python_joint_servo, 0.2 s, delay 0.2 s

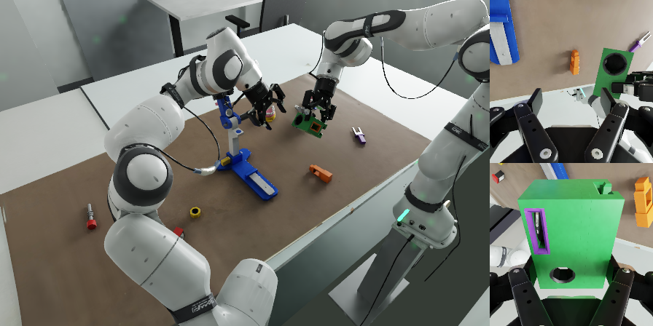R joints 0 -8 3 -129 46 90 2, 374 -192 211, -41 69 -60, -37 -73 -58, 71. L joints 24 57 -96 -93 28 103 -71, 425 -55 255, -35 -42 -84, 16 -91 39, 78. Camera -175 522 868, 57 -42 -70, -59 -81 0
right.servo_j([0.003, -0.136, 0.044, -2.254, 0.794, 1.577, 0.034])
right.gripper.move(0.071)
left.servo_j([0.411, 0.987, -1.676, -1.631, 0.489, 1.796, -1.243])
left.gripper.move(0.078)

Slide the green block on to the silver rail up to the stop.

right.servo_j([0.042, -0.052, 0.040, -2.257, 1.038, 1.522, -0.175])
right.gripper.move(0.032)
left.servo_j([0.405, 0.968, -1.667, -1.628, 0.507, 1.799, -1.277])
